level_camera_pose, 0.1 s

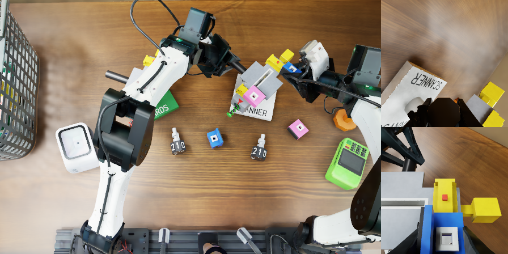R 256 758 392, -59 57 58, 70 0 72, 34. L 111 813 454, 71 67 21, 52 -70 49, 20. Camera 906, -1 95 30, 100 1 0
R564690348441557558570500572034 L528703363571567521552430549020

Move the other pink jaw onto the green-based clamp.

R563690348441557557570501572023 L528703363571567521552430549014
